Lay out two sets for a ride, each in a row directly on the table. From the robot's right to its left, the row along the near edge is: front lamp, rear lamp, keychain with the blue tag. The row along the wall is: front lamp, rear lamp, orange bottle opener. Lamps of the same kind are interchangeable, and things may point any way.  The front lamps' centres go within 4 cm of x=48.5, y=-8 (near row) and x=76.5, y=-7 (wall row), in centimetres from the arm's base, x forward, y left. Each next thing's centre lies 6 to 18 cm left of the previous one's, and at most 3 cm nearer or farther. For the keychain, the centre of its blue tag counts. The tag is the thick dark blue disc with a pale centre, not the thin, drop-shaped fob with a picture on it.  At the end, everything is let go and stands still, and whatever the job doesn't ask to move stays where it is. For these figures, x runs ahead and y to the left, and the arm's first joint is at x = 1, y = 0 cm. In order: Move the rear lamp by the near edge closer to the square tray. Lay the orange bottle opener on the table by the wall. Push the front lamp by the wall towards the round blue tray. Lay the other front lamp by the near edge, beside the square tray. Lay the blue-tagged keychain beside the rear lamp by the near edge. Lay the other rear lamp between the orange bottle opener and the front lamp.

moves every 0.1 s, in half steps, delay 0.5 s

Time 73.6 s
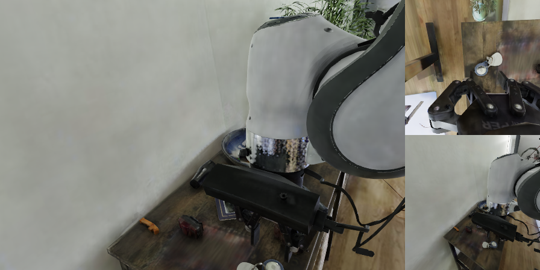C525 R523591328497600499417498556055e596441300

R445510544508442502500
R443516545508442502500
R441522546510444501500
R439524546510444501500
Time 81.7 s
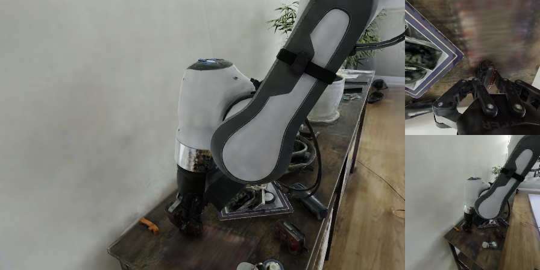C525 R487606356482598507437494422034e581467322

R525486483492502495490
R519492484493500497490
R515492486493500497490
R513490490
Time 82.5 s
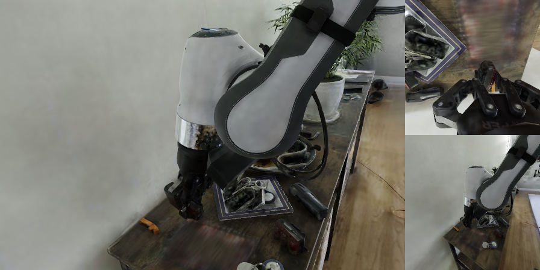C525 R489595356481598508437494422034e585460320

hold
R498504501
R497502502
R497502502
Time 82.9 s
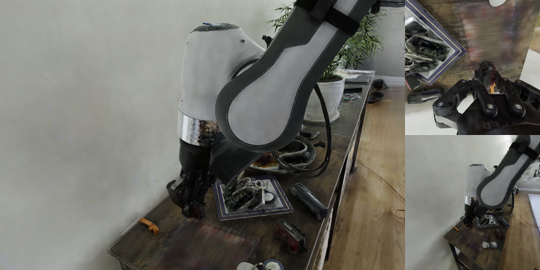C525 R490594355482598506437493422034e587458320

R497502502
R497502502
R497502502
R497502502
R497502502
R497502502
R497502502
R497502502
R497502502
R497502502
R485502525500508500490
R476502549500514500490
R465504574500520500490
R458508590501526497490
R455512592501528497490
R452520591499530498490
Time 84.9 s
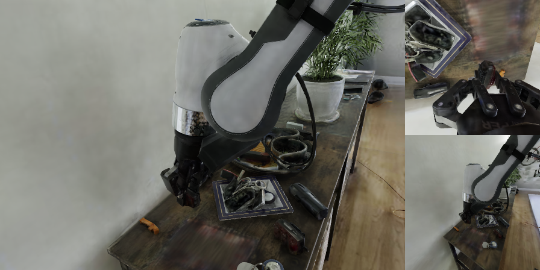C525 R486592366482598508431493428034e585463322

R483548522501512497490
R487544513501510497490
R491538508501508497490
R493532504501508497490
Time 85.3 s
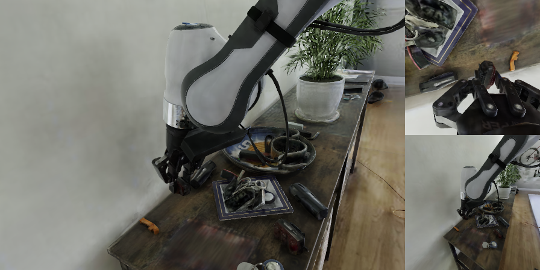C525 R481595377483598509424492436034e582470326

R495526503503506498490
R497524502503506498490
R497522502503506498490
R495522503503506498490
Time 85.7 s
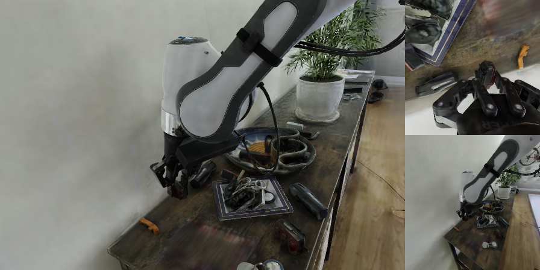C525 R479601379483598509422492438034e579476327

R495518503503506498490
R496514505504506500490
R498508504504506500517
R498506504504506500517
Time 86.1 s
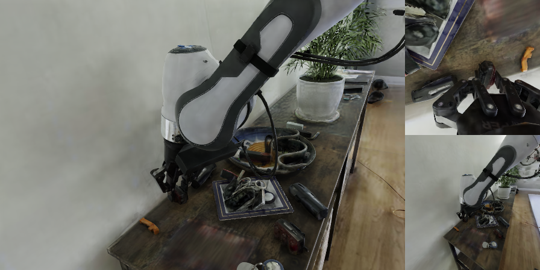C525 R479604379484598509422492438034e578478328

R498504504504506500517
R497504502504506500509
R497506502
R497506502
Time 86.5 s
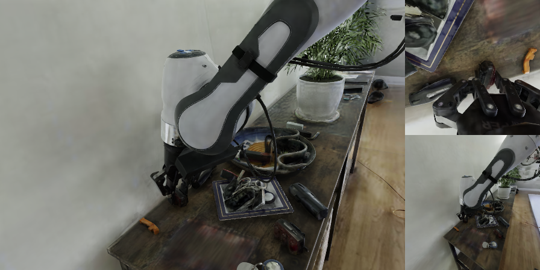C525 R479606379484598509422493438034e578480328

R499504503
R500502504
hold
hold
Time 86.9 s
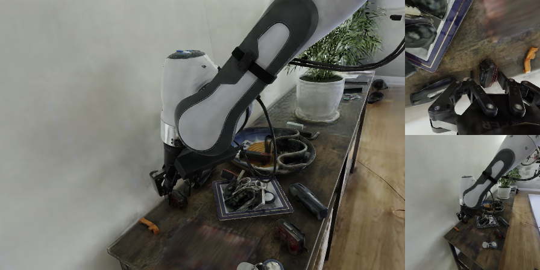C525 R479606379484598510421493439051e577480327

hold
hold
hold
hold
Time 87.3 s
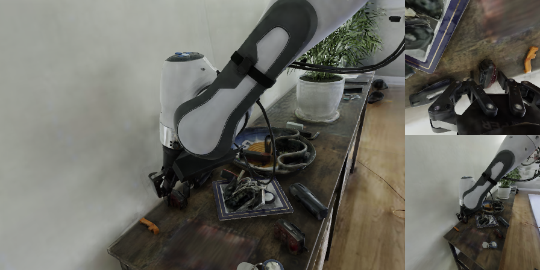C525 R478606380484598511420494440051e577480327

hold
R505484497
R506466494
R511440491
R516414488
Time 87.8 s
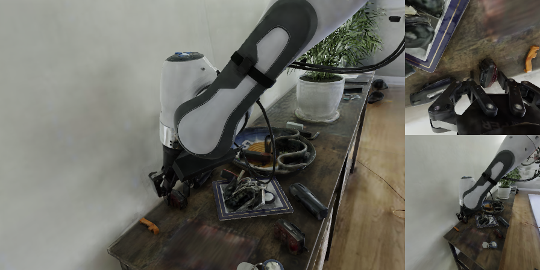C525 R478606380484598511420494440051e577480327

R532388476495500496537
R552370462493500492537
R581366440490500487533
R603366423486502485523
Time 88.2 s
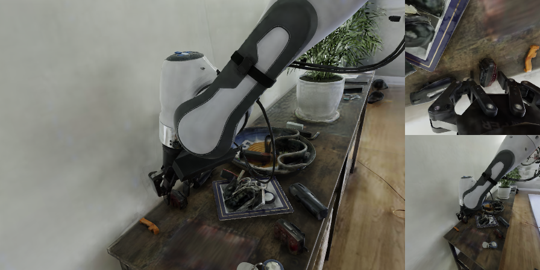C525 R478604380484598512420494440051e577478326

R593404429487502487514
R595426425486502488500
R596446422487502489500
R600454417484502489500
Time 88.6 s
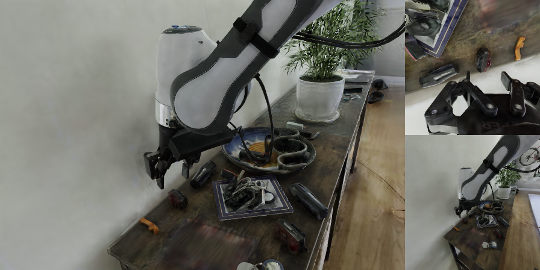C525 R478590380484598513420495440075e581470324

R582462430486500492500
R585460428486500492500
R585458428488500491500
R589460426488500491500
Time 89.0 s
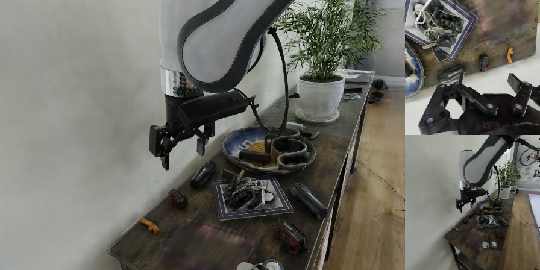C525 R488577374490599510420498440088e588457319

R582460430489500493500
R573462436490500494500
R564466443490500494500
R556470450491502496500
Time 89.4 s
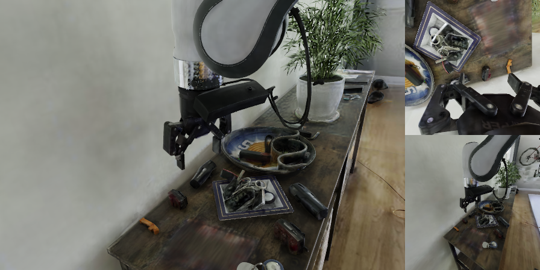C525 R497574367494600507420499440088e593450316

R550474454491502496500
R543478458492502498500
R538478461492500498500
R536478462492500498500
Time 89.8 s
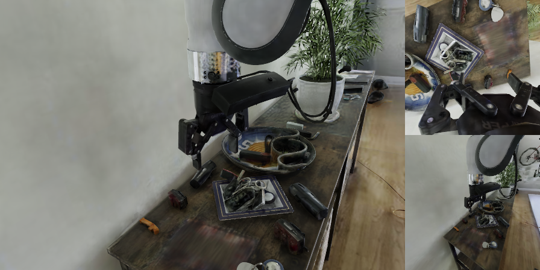C525 R505571361498600505420501440088e598444312

R534478463490500499500
R532478464490502499500
R528480469492500498500
R523482472493500500500
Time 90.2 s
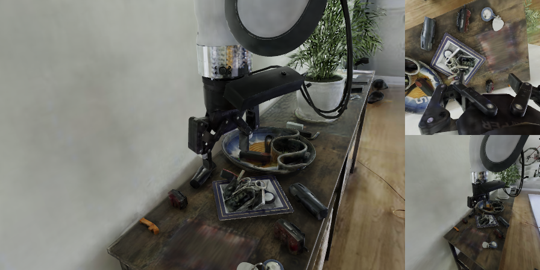C525 R510569358499600504420502440088e601442310

R520484474493500500500
R518484475493500500500
R516484476493500500500
R516484476493500500500
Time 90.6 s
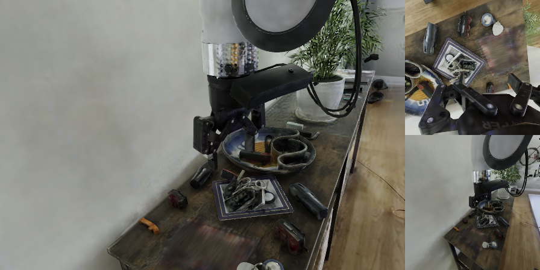C525 R512568356500600503419502441088e602440309

R514486480
R512488488
R507494496
hold
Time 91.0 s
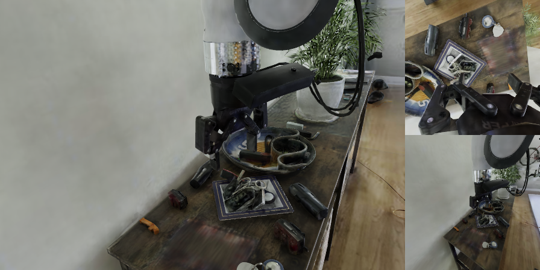C525 R513568355500600503419502441088e603440309

hold
R497504502
R496504500
R496504500
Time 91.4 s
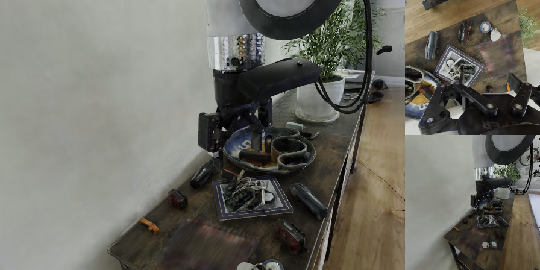C525 R514566353500600500419500442088e605438308

R494504501
R495504503
R495504503
R495504503
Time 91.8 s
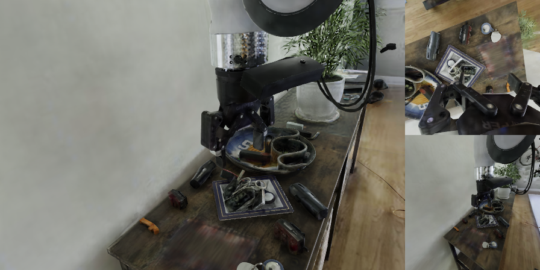C525 R515566353501600500419500441088e606438308

R495504503
R495504503
R495502503
R495502503
R495500503
R497500502
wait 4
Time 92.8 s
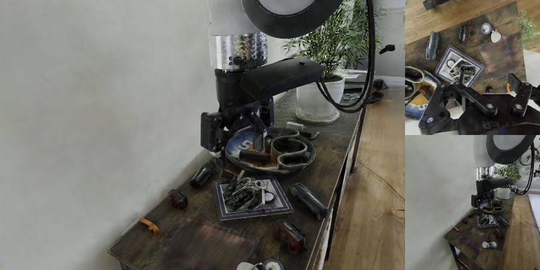C525 R515566353501600500419500441088e605438308

hold
hold
hold
hold
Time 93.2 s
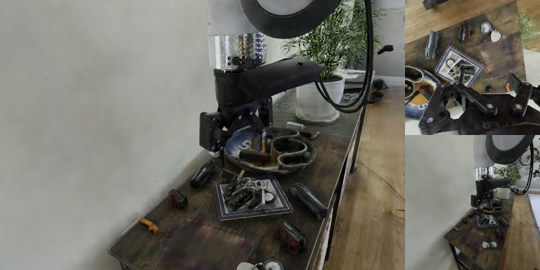C525 R514566353500600500419500441088e605438308

hold
hold
hold
hold
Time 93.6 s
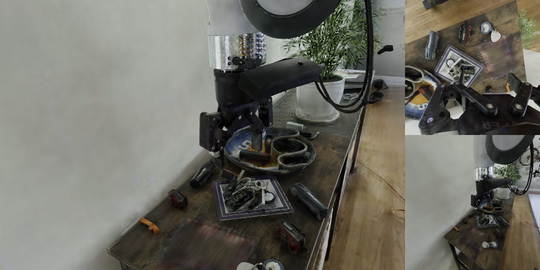C525 R514566353500600500419500441088e605438308

hold
hold
